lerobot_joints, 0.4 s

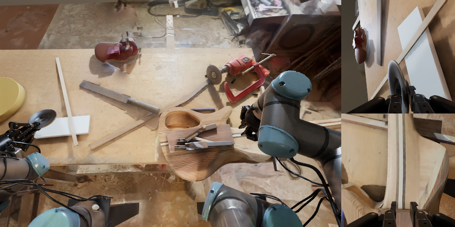R joints 68 -116 138 -114 -91 -118, 313 -297 132, 2 -3 -100, -99 -12 -1, 25. L joints 130 -71 150 -210 -131 -53, 352 545 93, 80 -19 -57, -56 13 -82, 15. Camera 77 1 757, 45 -2 -90, -1 -100 1
{"right_j1.pos": 68.4, "right_j2.pos": -115.8, "right_j3.pos": 138.3, "right_j4.pos": -114.4, "right_j5.pos": -91.3, "right_j6.pos": -118.3, "right_grip.pos": 29, "left_j1.pos": 129.6, "left_j2.pos": -70.8, "left_j3.pos": 149.8, "left_j4.pos": -209.7, "left_j5.pos": -131.0, "left_j6.pos": -52.5, "left_grip.pos": 17}

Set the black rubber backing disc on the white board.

{"right_j1.pos": 68.4, "right_j2.pos": -115.8, "right_j3.pos": 138.3, "right_j4.pos": -114.4, "right_j5.pos": -91.3, "right_j6.pos": -118.3, "right_grip.pos": 28, "left_j1.pos": 129.9, "left_j2.pos": -71.4, "left_j3.pos": 150.4, "left_j4.pos": -209.6, "left_j5.pos": -130.7, "left_j6.pos": -52.5, "left_grip.pos": 1}
